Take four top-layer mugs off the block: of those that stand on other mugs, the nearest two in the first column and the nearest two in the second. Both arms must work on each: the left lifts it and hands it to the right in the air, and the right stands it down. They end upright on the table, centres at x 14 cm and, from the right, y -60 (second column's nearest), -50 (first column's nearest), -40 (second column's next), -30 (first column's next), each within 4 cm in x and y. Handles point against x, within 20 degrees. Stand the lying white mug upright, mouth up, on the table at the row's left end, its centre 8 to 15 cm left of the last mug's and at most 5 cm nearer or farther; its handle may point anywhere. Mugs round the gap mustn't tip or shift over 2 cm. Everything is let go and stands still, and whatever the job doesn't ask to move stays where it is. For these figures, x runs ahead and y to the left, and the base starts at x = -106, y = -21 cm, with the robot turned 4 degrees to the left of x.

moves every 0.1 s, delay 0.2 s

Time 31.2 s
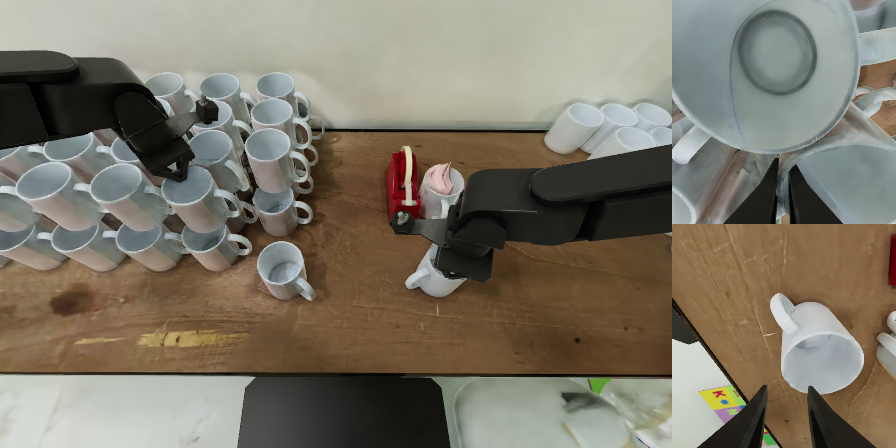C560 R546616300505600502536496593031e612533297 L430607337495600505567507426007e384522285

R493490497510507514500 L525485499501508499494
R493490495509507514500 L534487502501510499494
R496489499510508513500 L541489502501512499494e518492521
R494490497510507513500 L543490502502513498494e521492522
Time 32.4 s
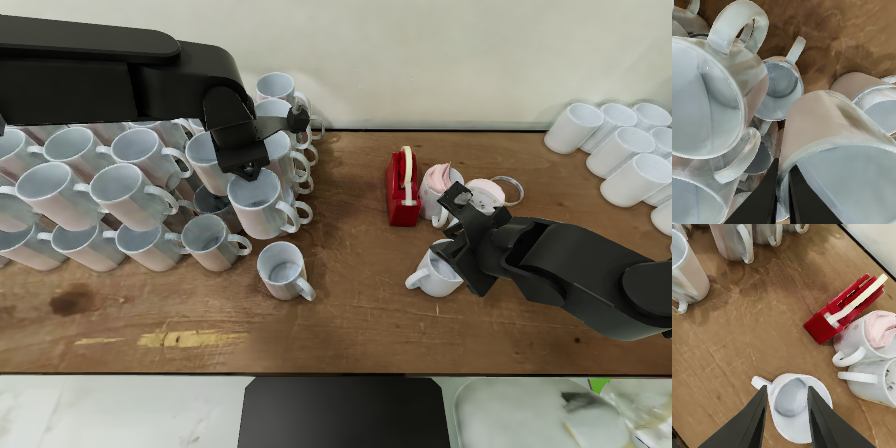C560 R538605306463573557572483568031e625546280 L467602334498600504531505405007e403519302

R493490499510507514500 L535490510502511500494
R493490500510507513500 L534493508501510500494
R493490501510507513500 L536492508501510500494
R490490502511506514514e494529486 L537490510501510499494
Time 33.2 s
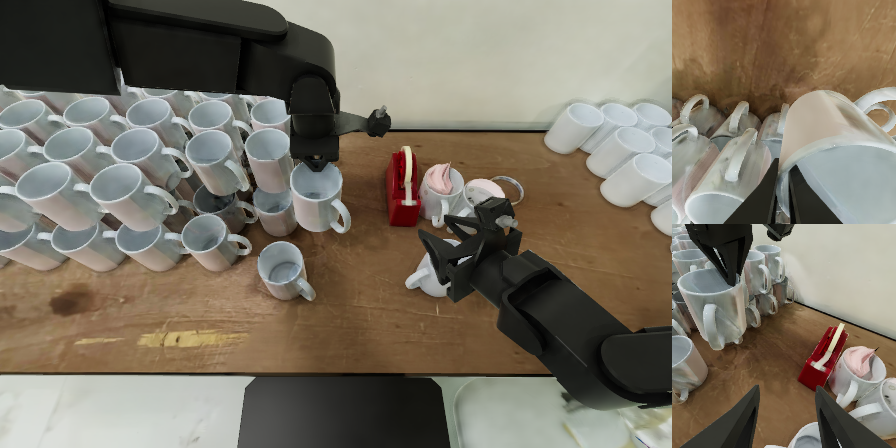C560 R533596308457535583588494548043e623564270 L493600337499600505501505400007e426517314

R497499503505505507500 L538488512502510498494
R500500502502503503500 L537488512502509498494e536490506
R501503501 L534489511502508499494e534491504
L522490510502506501494
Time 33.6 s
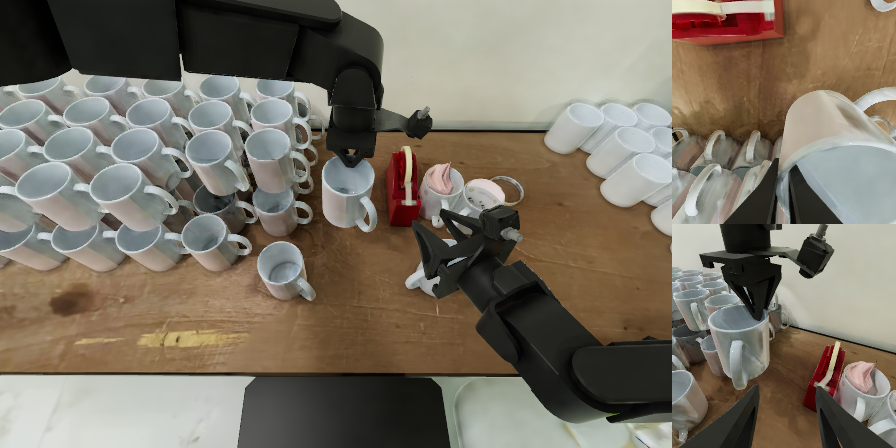C560 R532594310460521589591500540044e620571267 L509598339502600505484505401007e440516317

L517494508501504500494
L516493507501504499494
L517493507501503499494
L516493505501503499494
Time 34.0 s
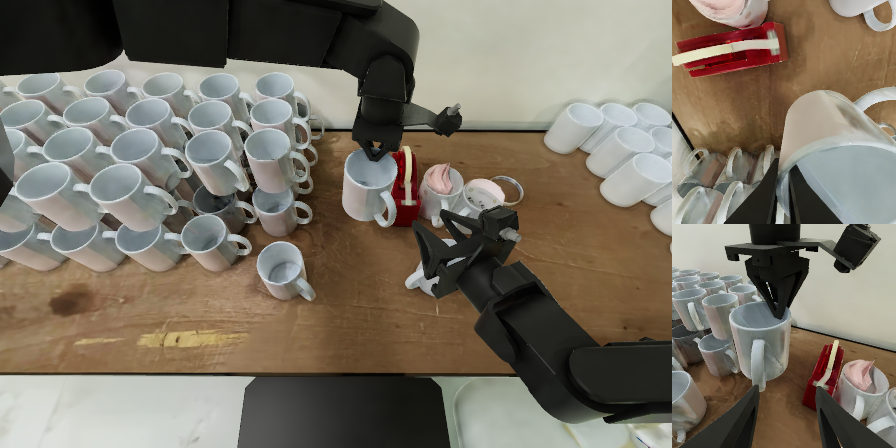C560 R532594310461521589592500540044e619572267 L516597341502600505475505403007e449515318

L512493505502502499494
Re502502495 L510493505502502499494
Re502502495 L510493504501503499494
L512493504
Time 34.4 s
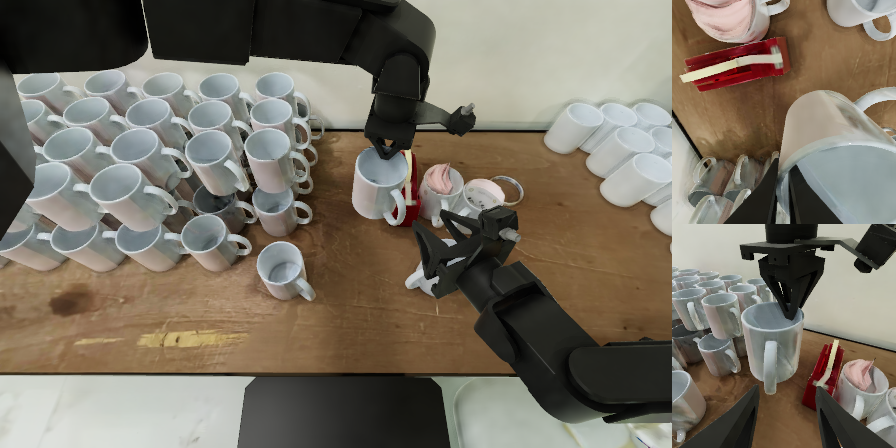C560 R532594310461522589592500540044e619572267 L520597341502600505472505404007e453515319

L512492505501502499494
L510492504
L507493505
L505493504
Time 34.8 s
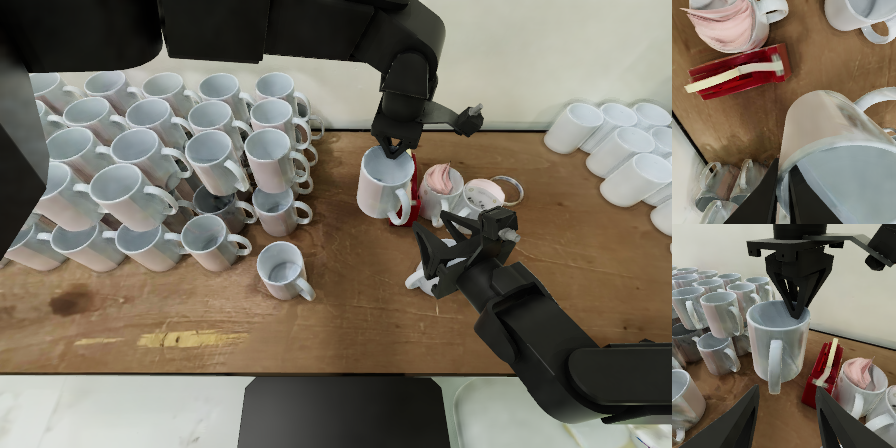C560 R532595310461522590592500540044e619573266 L522597341502600504469505405007e456515319

L504493503
L504493502
L505493502
L504494502
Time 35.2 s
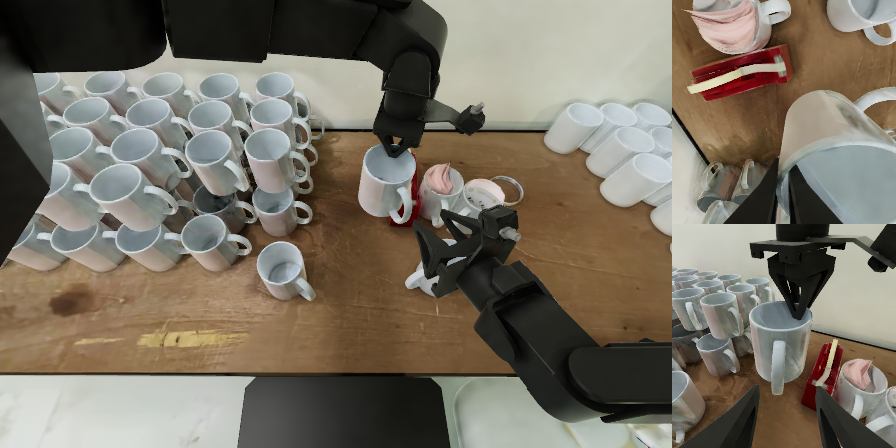C560 R532594310461522590592500540044e619573266 L523596342502600505469505405007e457515319

L502496501
hold
hold
hold
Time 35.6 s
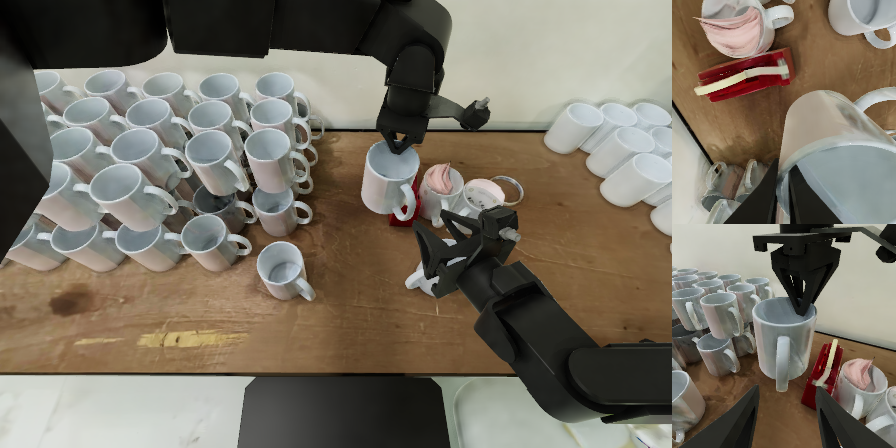C560 R532594310461522590592500540044e619573266 L524595342503600505469506405007e457514318

R497503504
R494505508
R490507512
R489506515501501500500
R491504517
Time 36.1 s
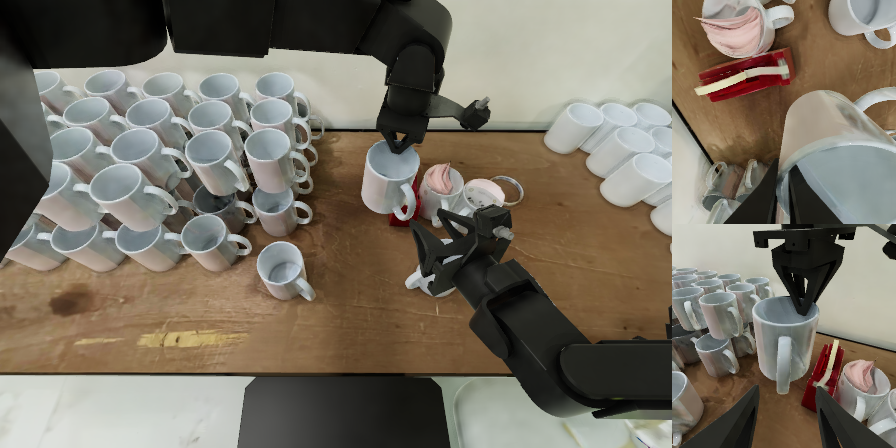C560 R531596311461522590592500540044e618574266 L524595342503600506469506405007e457514318

R491500520
R494497521
R494496519
R494497515
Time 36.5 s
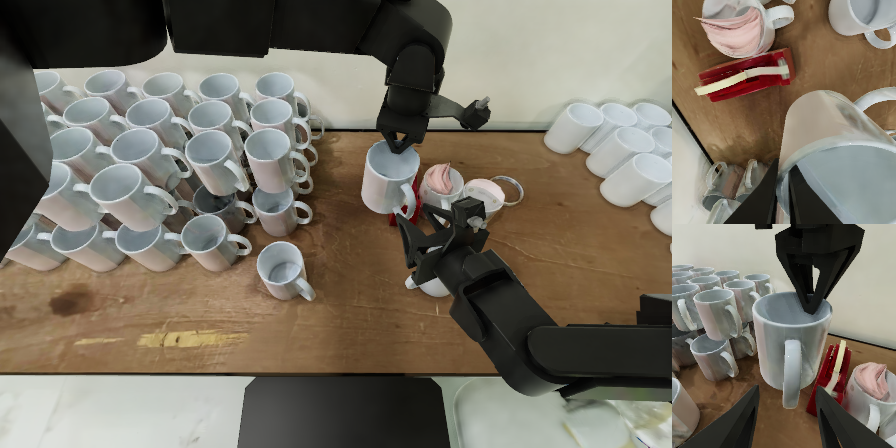C560 R527599317462522590592499539044e614576269 L524595342503600506469506405007e457514318

R495496513
R497496509500501501460
R499496506501501501460
R498496503501500501471
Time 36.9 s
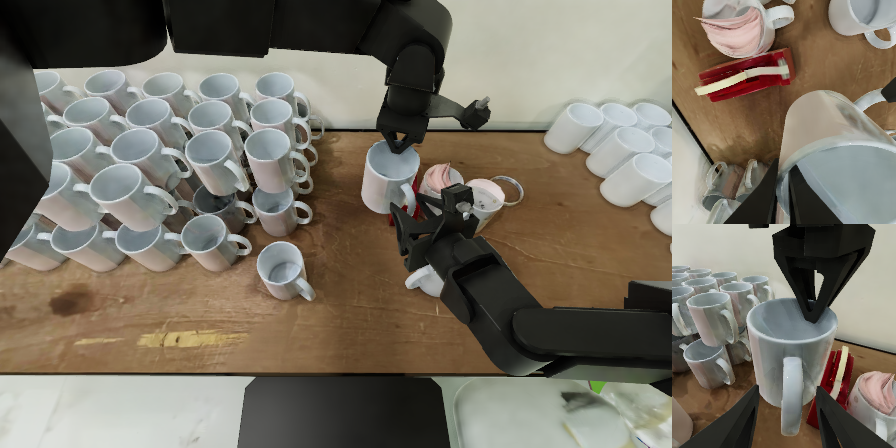C560 R525599321462522590592500539030e613576271 L524595342503600506469506405007e457514318

R498497502500499500488
R498497502500499500488
R498497502501499500488
R498497501 L501501500500500500526
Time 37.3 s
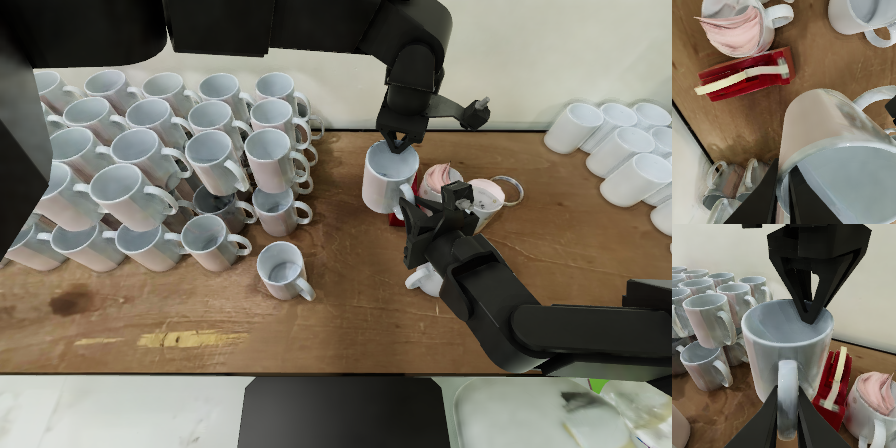C560 R526599321463522590593500538013e612576272 L524595342503600506469506405007e457514318

R499498501 L500501500500500500526
R499497501 L500502499500500501520
R499496501 L499503499
R499496501 L499503499
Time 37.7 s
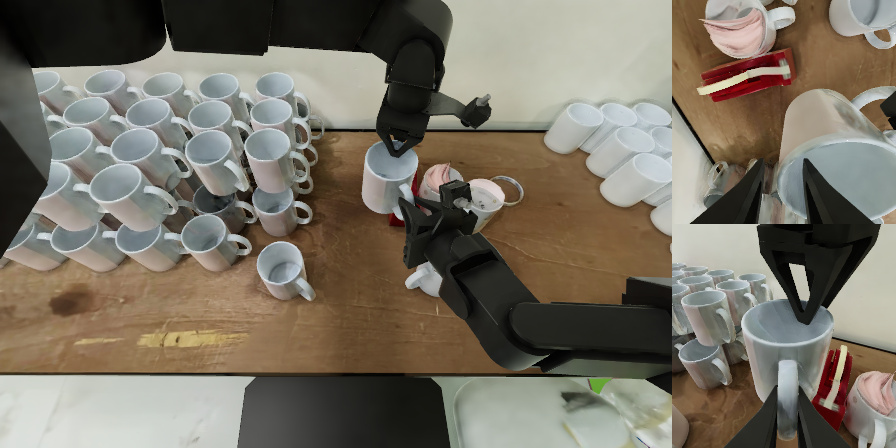C560 R526600322463523590592499538013e612576272 L524594343503600506469507405031e457514318

R499497500 L500503498
R499498499 L500502498
R499498499 L500493499
L500484500
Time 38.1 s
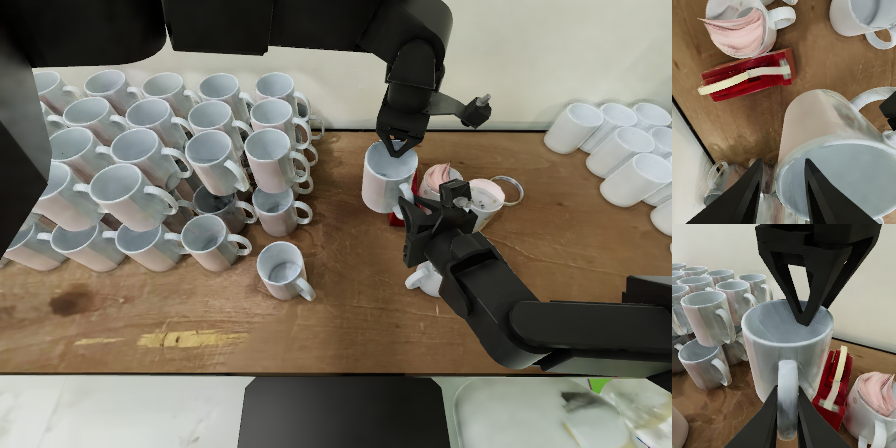C560 R526599322463523590592499538013e612575272 L524594343503600506469507405032e457514318

L499475501
L498471501501499499500
R508499496500501501490 L492476501500496499500
R516500493500503501490 L483482504500492499500
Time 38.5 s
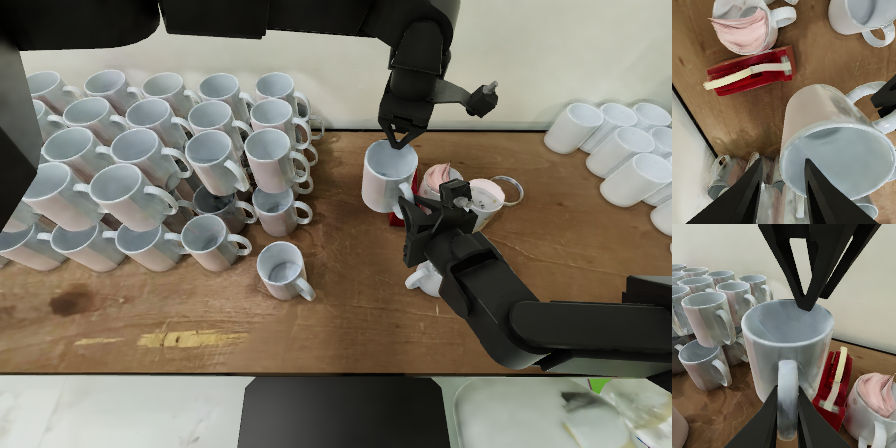C560 R525599322463522590592499538013e613575272 L524587343502600506469506405032e455510318

R528503489498505500490 L473492507500487499505
R537507486497506499490 L468497506500484500505
R541506486498506499490 L465502505499483500500
R539505486499506499490 L466504504499483500500
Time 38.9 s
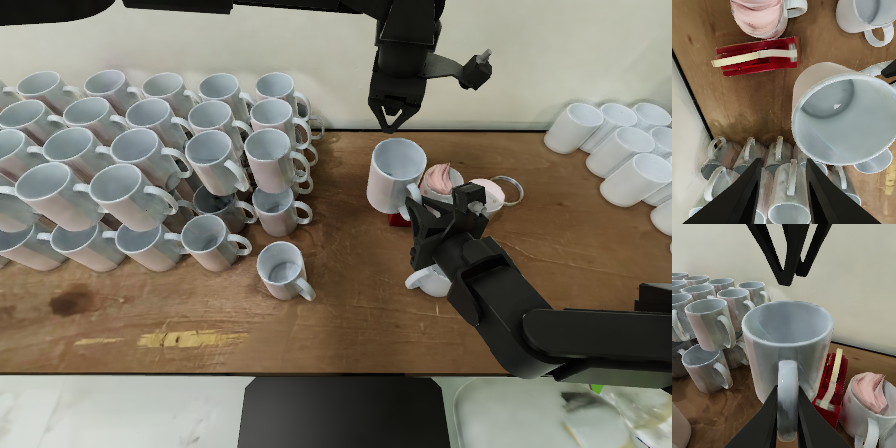C560 R532597319465520592593500536013e617574268 L516582345501600507487507401036e448506317

R538504486499506499490 L465505505499483500500e475492495
R538504486498506500490 L465507504499483500500e477491494
R539503486498506499490 L461505506500483502500
R539503486499507499490 L463505505499483500500
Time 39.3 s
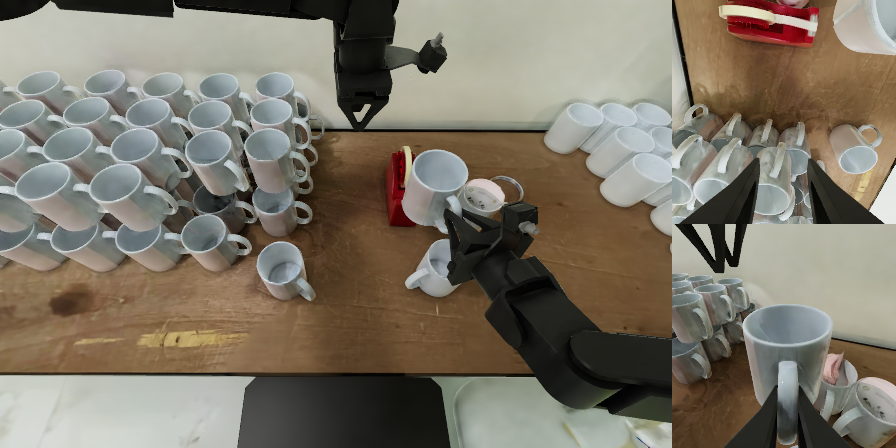C560 R545598314472520594596501529013e626569258 L504584349500600507513507401036e438505316

R538503485499506499490 L463507505499483500500
R537503485498506499490 L464507504499482500500
R539503486498506498490 L464508503499482500500
R539502486499506499490 L464509503498483500500e480499493
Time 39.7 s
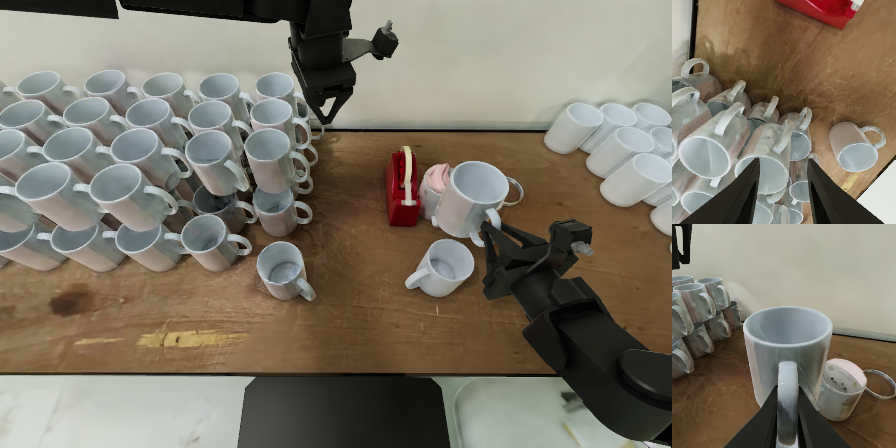C560 R559598308479520596598501521013e633562248 L490584353499600508538508408036e429504313

R539502486499506499490 L464509503498482500500e481500493
R539503486498506498490 L462509505499482502500
R538502486499506498490 L464507505499483500500
R538502486499506498490 L466511504499483500500
